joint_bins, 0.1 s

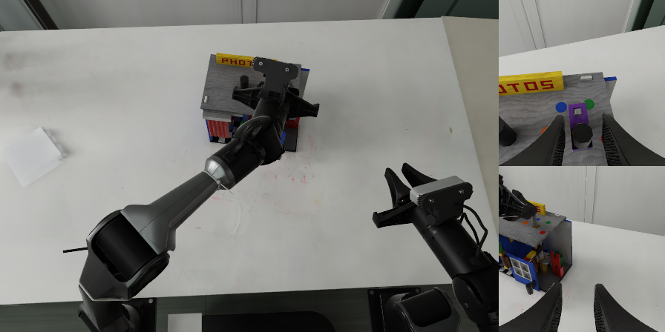R joints 17 32 -35 -2 30 3, 223 -231 304, 89 25 -38, 27 -96 -1, 25. L joints -50 110 -94 46 36 -63, 437 -44 245, 79 -23 -57, -27 -96 1, 29. Camera 4 38 957, 35 -2 -94, -3 -100 1

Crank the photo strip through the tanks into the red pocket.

128 128 128 128 128 128 64 128 128 129 131 127 125 74
